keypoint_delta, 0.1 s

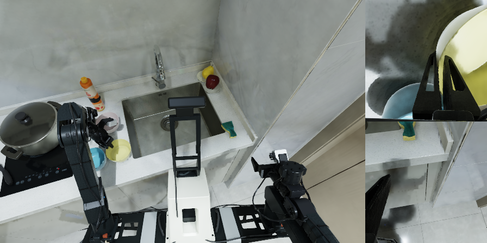R 337 772 320, -8 50 86, 99 -2 11, 101. L -351 881 434, 27 96 -2, 82 -25 -51, 5. Camera 1131, 0 84 54, 100 0 0

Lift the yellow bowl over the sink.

L508464507495502508503498503
